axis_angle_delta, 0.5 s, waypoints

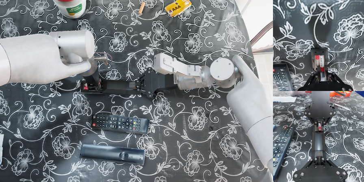R 430 -32 27, 1 91 -42, 100 0 2, 0. L 437 75 28, 0 -12 -99, 100 1 0, 9. Camera 152 -10 878, 29 -3 -96, -1 -100 3

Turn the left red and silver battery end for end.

right position: -0.5 -0.5 -1.2; rotation: -0.83 0.53 -0.14 1.8
left position: -0.2 0.0 -0.5; rotation: 1.00 -0.01 -0.05 7.1; gripper: 2.4
